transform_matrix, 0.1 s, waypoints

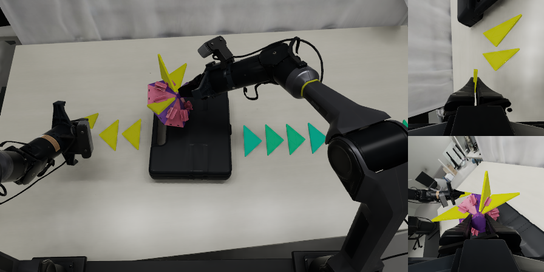R 404 6 187, 13 81 -57, 74 -46 -49, 26. L 374 280 74, 76 -26 -59, -61 -1 -79, 4. Camera -4 2 762, 44 -5 -90, -3 -100 4
right matrix: 0.658 0.742 0.127 0.404 0.364 -0.462 0.809 0.006 0.659 -0.486 -0.574 0.187; gripper: 0.026
left matrix: -0.198 -0.613 0.765 0.374 -0.967 -0.007 -0.256 0.280 0.163 -0.790 -0.591 0.074; gripper: 0.004

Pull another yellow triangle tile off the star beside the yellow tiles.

right matrix: 0.551 0.829 0.094 0.400 0.407 -0.366 0.837 0.009 0.728 -0.423 -0.539 0.191; gripper: 0.000
left matrix: -0.245 -0.619 0.746 0.373 -0.963 0.068 -0.260 0.296 0.110 -0.783 -0.613 0.042; gripper: 0.000
